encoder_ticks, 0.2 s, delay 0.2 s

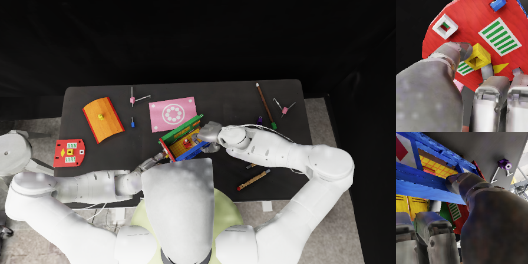R joints 97 -48 -30 109 -92 3 -4, 379 -52 129, -11 26 -96, -85 -53 -5, 16, tips -39 -81 196, -36 -103 195, -20 -74 103, 1 -77 96, 20 -84 87. L joints 89 -58 -49 118 44 -11 22, 351 94 98, 51 -86 1, 0 -1 -100, 22, tips -44 78 197, -42 109 198, -20 74 102, 0 76 96, 18 82 86. Camera 58 -20 1217, 33 -2 -94, -3 -100 1
3150,1502,1712,3291,1000,2082,1997,16,-39,-81,196,-36,-103,195,-20,-74,103,1,-77,96,20,-84,87,3063,1387,1488,3395,2554,1919,2294,22,-44,78,197,-42,109,198,-20,74,102,0,76,96,18,82,86

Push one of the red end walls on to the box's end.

3150,1502,1712,3291,1000,2083,1997,0,-39,-81,197,-36,-102,195,-20,-74,103,1,-77,96,20,-84,87,3061,1396,1494,3391,2562,1917,2294,0,-44,77,198,-42,109,198,-20,74,102,0,76,96,18,82,86
